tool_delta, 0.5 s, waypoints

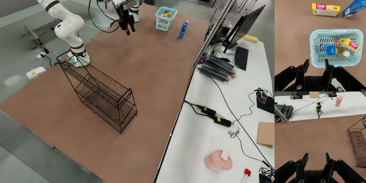R -10 485 878, 43 85 -30, -57 0 -82, 58. L 478 538 1887, -4 100 -7, -39 -8 -92, 55. Camera 865, 6 81 58, 100 -7 0

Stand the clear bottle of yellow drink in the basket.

done
